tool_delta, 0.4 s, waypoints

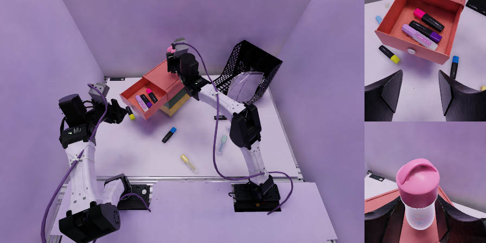R -63 527 685, -41 -6 91, 91 3 41, 42. L -278 569 417, 38 37 85, 92 -10 -37, 55. Camera 854, -2 85 52, 100 2 0

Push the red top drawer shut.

R459502515502493497458 L454462592477516526501
